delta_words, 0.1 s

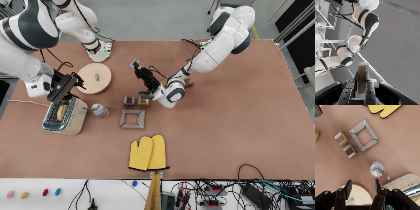R -403 570 284, 16 98 8, -56 16 -81, 54. L -122 525 418, -58 -74 34, 64 -67 -38, 17. Camera 931, -1 94 35, 100 1 0

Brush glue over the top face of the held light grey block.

R left 18 down 17 near 29 tipaway 3 ccw 1 open 1 L right 0 close 17
